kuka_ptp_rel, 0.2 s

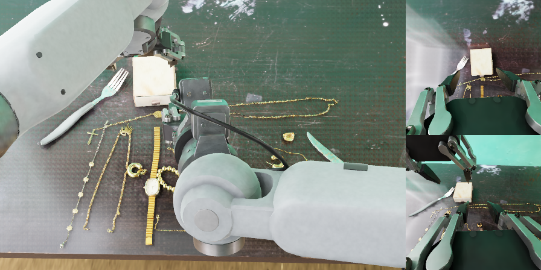R joints 10 71 -64 89 105 -1 69, 665 26 89, 81 0 -59, -1 -100 -1, 45. L joints -36 -80 91 -48 -155 41 -40, 742 96 87, 34 0 -94, -2 -100 0, 81. Camera 106 69 885, 53 -6 -85, -11 -99 0

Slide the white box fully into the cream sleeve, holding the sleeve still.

R: PTP_REL {A1 0.90, A2 0.02, A3 -1.11, A4 -0.01, A5 0.86, A6 0.76, A7 -0.22}
R: GRIP(44.4)
L: PTP_REL {A1 -0.25, A2 0.39, A3 -0.29, A4 -0.64, A5 -0.08, A6 -0.09, A7 -0.45}
L: GRIP(81.4)
